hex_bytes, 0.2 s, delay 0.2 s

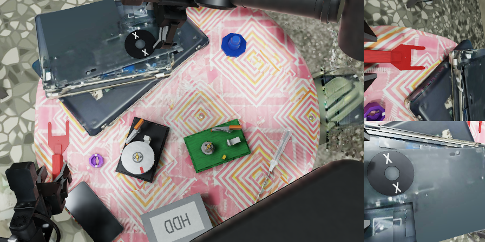R -70 810 406, -43 90 -8, -20 -1 98, 98. L -306 869 64, -6 75 66, 100 0 9, 45. Camera 910, 0 98 21, 100 0 0

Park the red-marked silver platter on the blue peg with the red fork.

8008008008008008001447FA801807800800800925
